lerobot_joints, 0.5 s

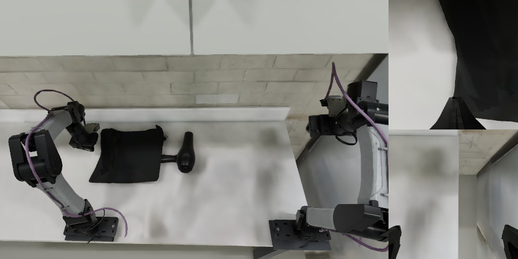R joints -12 74 90 -79 -5 -12, 275 -440 313, 46 0 -89, 2 -100 1, 90. L joints 12 103 74 -62 0 15, 309 465 95, -3 -1 -100, -5 -100 1, 0. Camera -173 -25 952, 57 3 -82, 2 -100 -2
{"right_j1.pos": -11.8, "right_j2.pos": 74.0, "right_j3.pos": 90.4, "right_j4.pos": -79.0, "right_j5.pos": -5.3, "right_j6.pos": -11.8, "right_grip.pos": 100, "left_j1.pos": 12.0, "left_j2.pos": 103.0, "left_j3.pos": 73.8, "left_j4.pos": -62.4, "left_j5.pos": -0.1, "left_j6.pos": 14.5, "left_grip.pos": 0}

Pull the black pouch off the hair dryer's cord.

{"right_j1.pos": -11.8, "right_j2.pos": 74.0, "right_j3.pos": 90.4, "right_j4.pos": -79.0, "right_j5.pos": -5.3, "right_j6.pos": -11.8, "right_grip.pos": 100, "left_j1.pos": -3.6, "left_j2.pos": 100.9, "left_j3.pos": 77.7, "left_j4.pos": -67.4, "left_j5.pos": 0.1, "left_j6.pos": -3.9, "left_grip.pos": 0}
